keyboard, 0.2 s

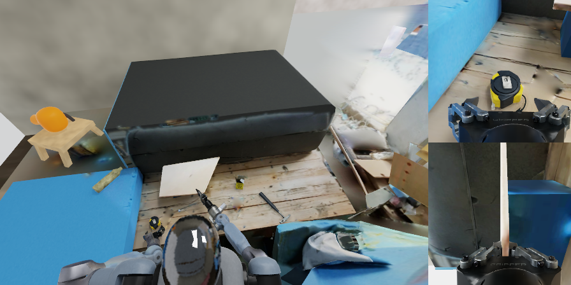R -165 1222 691, -62 1 78, 0 100 -1, 10. L -454 1320 459, -31 64 70, 91 -1 41, 94. Camera 1387, -2 72 69, 100 3 0

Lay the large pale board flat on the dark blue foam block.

R> a1 f5 w1 x10 L> a1 f1 w2 x1
